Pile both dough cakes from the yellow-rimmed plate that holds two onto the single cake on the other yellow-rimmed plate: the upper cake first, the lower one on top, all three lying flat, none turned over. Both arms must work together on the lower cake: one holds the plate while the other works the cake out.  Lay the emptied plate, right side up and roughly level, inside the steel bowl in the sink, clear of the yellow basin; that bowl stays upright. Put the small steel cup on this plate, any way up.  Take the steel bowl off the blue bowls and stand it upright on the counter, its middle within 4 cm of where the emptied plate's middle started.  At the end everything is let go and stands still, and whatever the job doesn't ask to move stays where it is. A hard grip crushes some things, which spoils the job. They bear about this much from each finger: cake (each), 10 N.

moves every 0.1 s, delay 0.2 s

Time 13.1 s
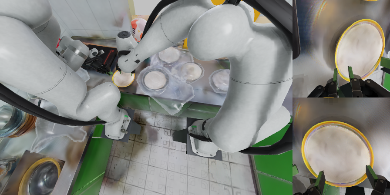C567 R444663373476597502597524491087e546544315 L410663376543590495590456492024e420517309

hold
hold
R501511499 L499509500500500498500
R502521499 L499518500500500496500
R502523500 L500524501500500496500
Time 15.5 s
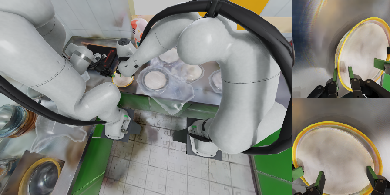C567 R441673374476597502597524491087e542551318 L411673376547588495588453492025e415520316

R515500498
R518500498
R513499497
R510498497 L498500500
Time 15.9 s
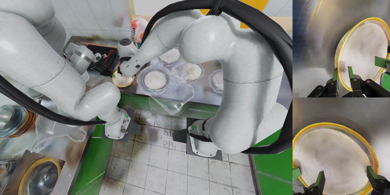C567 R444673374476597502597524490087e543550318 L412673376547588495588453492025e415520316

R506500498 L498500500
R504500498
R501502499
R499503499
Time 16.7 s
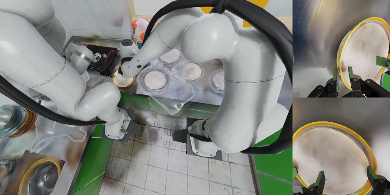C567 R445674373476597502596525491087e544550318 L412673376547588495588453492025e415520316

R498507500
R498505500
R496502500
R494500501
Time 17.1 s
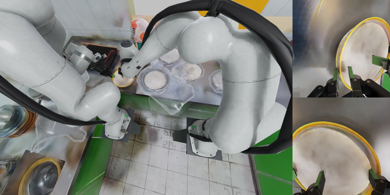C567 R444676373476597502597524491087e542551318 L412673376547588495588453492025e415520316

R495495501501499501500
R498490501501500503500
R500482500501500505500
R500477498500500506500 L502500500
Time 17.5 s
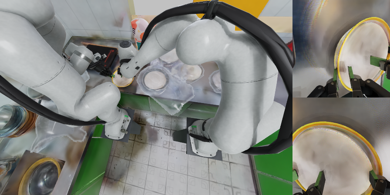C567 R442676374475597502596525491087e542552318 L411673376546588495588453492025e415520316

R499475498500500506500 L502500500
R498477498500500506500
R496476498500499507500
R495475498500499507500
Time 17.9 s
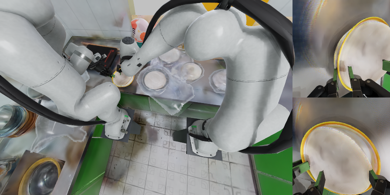C567 R441668374468595504594532491087e546548318 L411673376547588495588453492025e415520316

R493474499500500507500 L498502501500500502500
R492475498500500507500 L496503501500500504500
R492478498500499507500 L496504500500500504488
R494482498500499506500 L498503499500500502488
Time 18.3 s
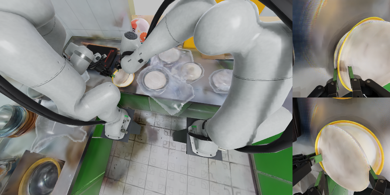C567 R439659375459591504591541491087e551544317 L411673376546589495588454492025e415520316

R495487499500500504500e503495497 L499504499500500501489
R495490498 L501505500
R498494497 L501505500
R500497498 L501505500
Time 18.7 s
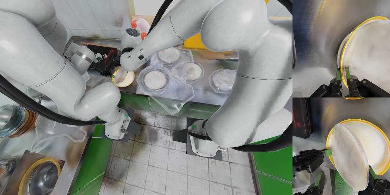C567 R436652375453588504588547492087e553543317 L411674376543590495590456492012e416520317

L499504500501500501489
L497504501501500501489
L498503500501500500492
L499502500500500500495
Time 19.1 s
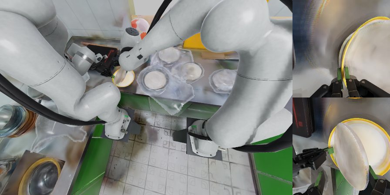C567 R436651374453588505588548492087e553542317 L411675376543590495590457492009e415521317

L499502500500500500495
L499502500500500500495
L499502500
L499502500
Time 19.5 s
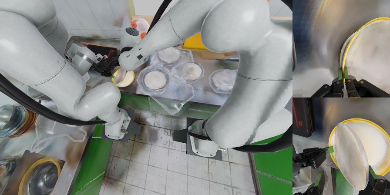C567 R436651374453588504588548492087e553542316 L411676376543590496590457492006e416520317

L499502500
L499502500
L499502500
L499502500
R501492500500500503500 L498490500500500503495
R502484500500500505500 L498479500501500506495
R505475506501502506500 L497463508501502509495
R506471510501505505500 L497456514501505510495
R505471514501507505500 L498457522501506510495
R505474516501507504500 L498459525501506510495
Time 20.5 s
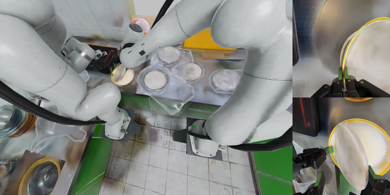C567 R437644376447585506584553490087e557539316 L411666379535594496593465489006e421517310

R504481520502507504500 L498465527502506510495
R503486522502507504500 L497469528501506509495
R501489524503508503500 L497474531502506509495
R501489526504509503500 L498474533502506509495
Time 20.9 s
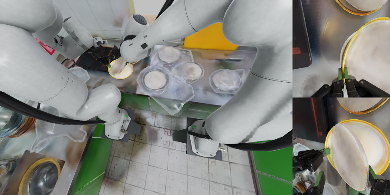C567 R439634383443581513580558483087e560535313 L411651389521598495595478479006e427514303

R500489528505509502500 L499475536502505509495
R500490529504509502500 L499477536502505508495
R499493532504509502500 L498478538503506508495
R498493532505509502500 L498479538503506508495
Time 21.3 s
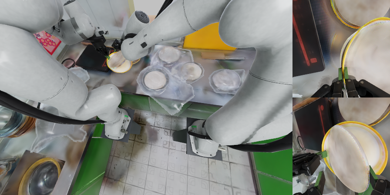C567 R441629394443578524575562477087e558535312 L411641402508600497595491470006e428515304

R498496531505509501500 L499481537502506509495
R498497530505510501500 L500483537503506508495
R498498530505510501500 L501484536503505508495
R498500529505509500500 L500485534504505507495
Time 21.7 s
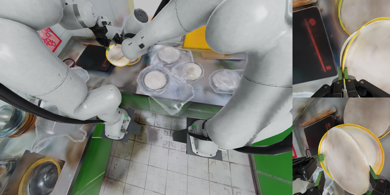C567 R441627406445575536570565471087e553537312 L412633418497600501592503461006e428516310

R497502531504509500500 L501487536503506507495
R497502534504509500500 L501489538504506507495
R495504535504508501500 L500491540504506507495
R495505535503508501500 L500490540504506507495
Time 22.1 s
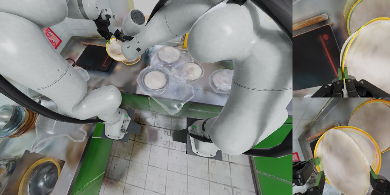C567 R442627418450573547565567465087e545541311 L413628432487599506587514453006e427519316

R495504534503508501500 L501491538504506506495
R494505533503507500500 L501492536504506506495
R494506527502504500500 L500493529504503506495
R494506524 L499493523504500506495
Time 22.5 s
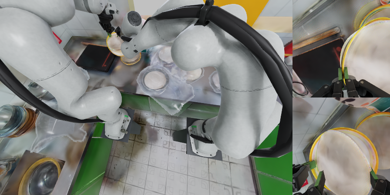C567 R441629431455571555560569460087e538550314 L414626447479597513581525446006e426523325

R497505517501500501500 L501493513504499506495
R497505511 L502492508504500506495
R507520497 L506493499504500506495
R517533488 L508494495505500506495
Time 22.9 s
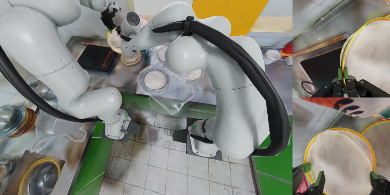C567 R440632439457570557559569459087e536557318 L414624455473594518578533447006e427525329

R525537483 L508494492505500506495
R525529484 L505494494505500505495
R519518486 L503495497503500504495
R517516486 L502496498503500503495
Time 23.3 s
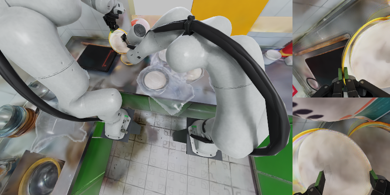C567 R448646435456570557559570459087e537557319 L419623453464591523575542449006e430523326

R517513488 L500496499502500503495
R517511489 L500496499502500502495
R515510490500500499500 L500495500503500502495
R513511490498499497500 L500495500503500502495
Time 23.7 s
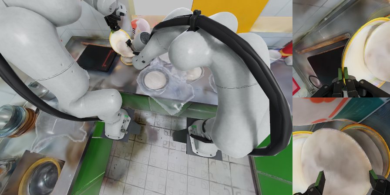C567 R455653429456570557559570459087e539555318 L421622451461589525573546450006e431522324

R510508492498499497500 L495494502503501503495
R508503495499500498500 L491494505502501502495
R506500495499500498500 L484495510502500502495
R505500495 L481495514
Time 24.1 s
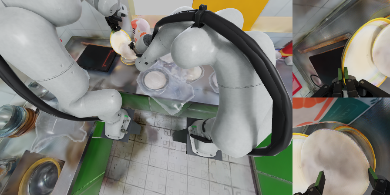C567 R460656426458572555561567458087e540553318 L422622451459587527572549451006e431522323

R505496496 L477497518502500502495
R506495497500500499500 L474497519
R507492495499500497500 L472497520
R508489495498500496500 L472497521
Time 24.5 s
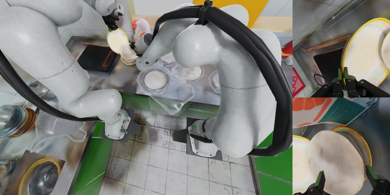C567 R462655424459573555562566457087e541550316 L414621456457586528571552452006e430524327

R508482494496500494500 L472497521
R509480493496500494500 L472499521
R506488496498500496500 L482498513
R502498498 L492498506
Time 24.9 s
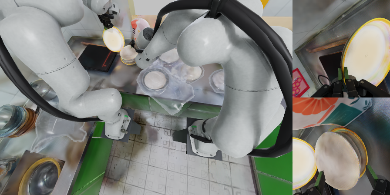C567 R465649423464577552565561455087e543545313 L403621463456585528571552452006e427527331

R500506500 L500497501
R500502501 L498497501
L496497500
L498498500
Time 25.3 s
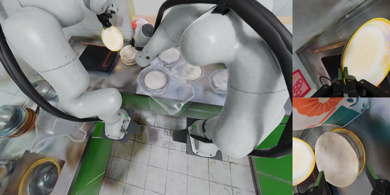C567 R466647422465579551567559454087e544542311 L401622465457585528571552452006e426528334

L499499501
hold
hold
hold
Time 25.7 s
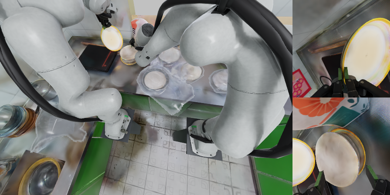C567 R466647422465579551567559454087e545541311 L400621465456585529571552452006e426528333

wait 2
R508481489496497498500 L485498478497495494495
R517462477493495496500 L470496456495489488495
R531456474491493494500 L459492441493487485495
R536469478492493494500 L465492443494487486495
R537489484493492496500 L471497446493487486495
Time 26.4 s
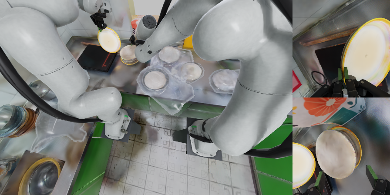C567 R471638417467583545571553454087e551535308 L391620454463591520580542458006e424525328

R539490487494492496500 L468496447493487486495
R541487485494492496500 L465494446493487485495
R539486485493492496500 L467494446494488485495
R539488485493492496500 L468495447495486485495
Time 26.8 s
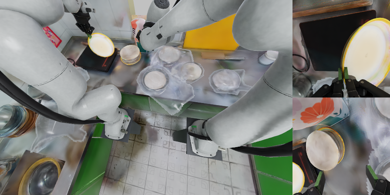C567 R485632411469588535578545457087e563526302 L378618435476597507592525471006e421520318

R541488487494492495500 L468496446496484486495
R540487486494492495500 L470497447498481486495
R539487485493492496500 L472498447501478487495
R539487486493492496500 L473499447503475487495
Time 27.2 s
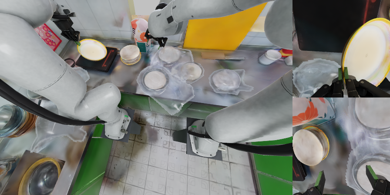C567 R504626406473594522586534463087e570520294 L361616410499600496600501495006e418518310

R539487487494492496500 L474499447503474487495
R539488487494492495500 L474500448503473487495
R540487487494492496500 L473500448503473488495
R523492492496495498500 L474499448504473488495
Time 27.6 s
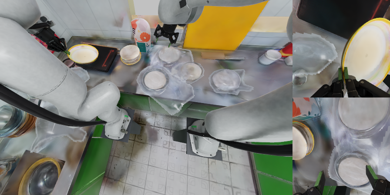C567 R521621400478597511592525470087e573517288 L348616388518598503593482532006e416516303

R506497497 L474499448504473487495
R494501498 L475499447504475489495
R497501499 L476499446504476491495
R500500500 L479498443505478494495
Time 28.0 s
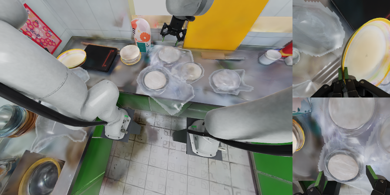C567 R529618398480598505594520474087e575516285 L335616365530594517569466564006e414515296

L481496440505480495495
L483496437504481497495
L483496438504482498495
L483497438504482499495
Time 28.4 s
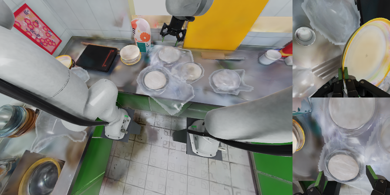C567 R529618398480598505594521474087e574516285 L324616340529590532542457580006e414514289

L482497438505482499495
L482497439505482498495
L481497439505483498495
L483497438504483499495
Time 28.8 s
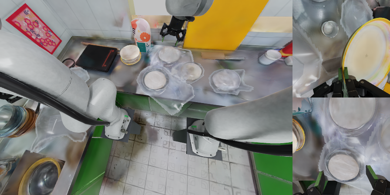C567 R529618398480598505594521474087e575516285 L317615316521588542521453586006e415514284

L485498438503483499495
L494498437502484501495
L498499436502485502495
L504499437501485503495
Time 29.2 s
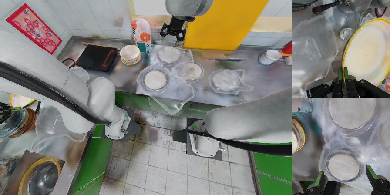C567 R529619398480598505594521474087e575516285 L309614289510586551498449586006e413515280

L508500436501485503495
L509500436500485503495
L509500435500486503495
L507502436500486504495
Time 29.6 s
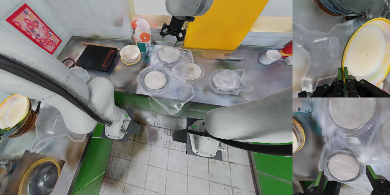C567 R529619398480598505594521474087e575516285 L309614261495585552480448583006e414515276

L507504436500486504495
L507510438498487506495
L508514440497488507495
L509520444496488508495
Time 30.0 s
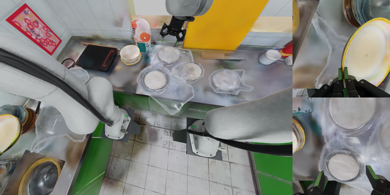C567 R529618398480598505594521474087e574516285 L313615229478585547464448577006e413516273

L510524444496489509495
L510526445495489509495
L510526444495489509495
L504515469497494506495
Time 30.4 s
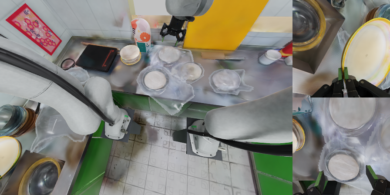C567 R529618398480598505594521474087e574516285 L318623204461585536456449574006e407518271

L499503493
L495496506
L500498502
hold
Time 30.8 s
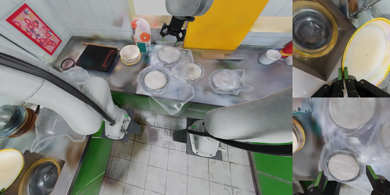C567 R529618398480598505594521474087e575516285 L319628193453583529454449573006e401520269

hold
hold
hold
hold
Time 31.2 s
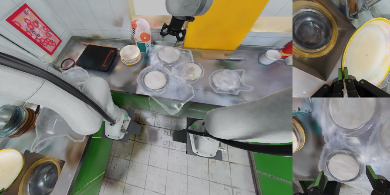C567 R529618398480598505594521474087e574516285 L320628193453583529454449573006e401520269

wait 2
L492517484500501495495
L484535467499502491495
L477549456498502488495
L475546458499502489495
L480537460499502490495
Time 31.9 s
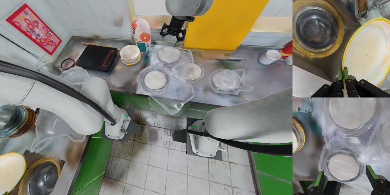C567 R529618398480598505594521474087e574516285 L316638185461587529451453574006e389529265

L482538458500503490495
L482545464499502491495
L481545469499502492495
L485544477499501495495
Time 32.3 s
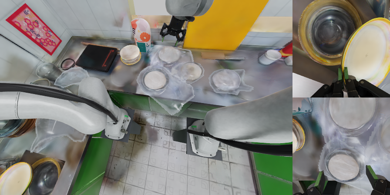C567 R529618398480598505594521474087e574516285 L309655169474593528447462576006e372550253

L487546482500501497495
L490548488
L490549490
L491547493
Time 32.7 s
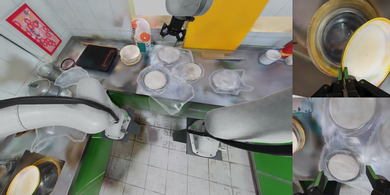C567 R529618398480598505594521474087e574516285 L303674161481594527446467578006e367569243

L492546494
L495541496
L497537497
L498530498
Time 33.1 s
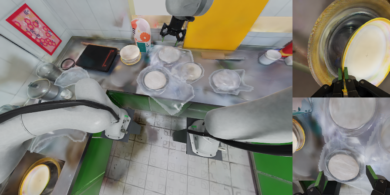C567 R529618398480598505594521474087e574516285 L300693158481594527446467578006e367583237

L498526498
L499519499
L499515499
L499508500
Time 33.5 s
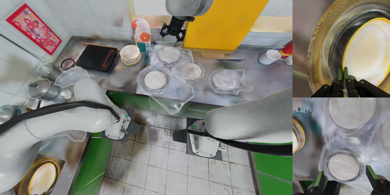C567 R529618398480598505594521474087e574516285 L300705158481594527446467578006e368592234

L499505500
L500502501499500499515
L499500502498500498515
L500498501497500497514
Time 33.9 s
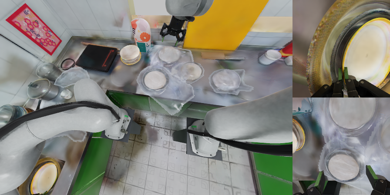C567 R529618398480598505594521474087e574516285 L300707158481594527446467578006e369595234

L502497500496500497505
L504496499494500496500
L502493502493500494500
L498496506491500493500
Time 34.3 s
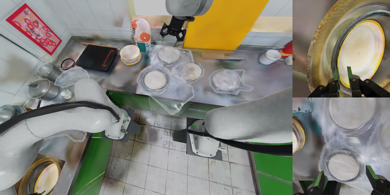C567 R529618398480598505594521474087e574516285 L299705157484596522445473579021e367593237

L497501508490500493500
L500513506491500494500
L502518504493500494500
L502522499497499497500
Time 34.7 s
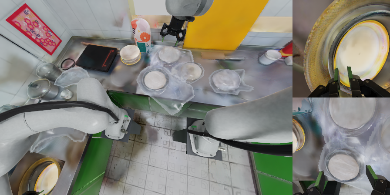C567 R529618398480598505594521474087e574516285 L298704159493599510444488582021e362589244

L501523498
L500520499
L500519500
L500514501
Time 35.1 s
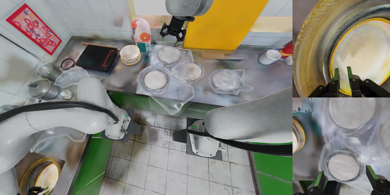C567 R529618398480598505594521474087e574516285 L298711160496600506443493582021e360593246

L499508500
L500503499
L501503499
L502504500
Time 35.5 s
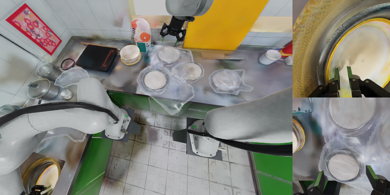C567 R529618398480598505594521474087e574516285 L298714160496600506443493582021e361596245

L502504500
L500502500
hold
hold
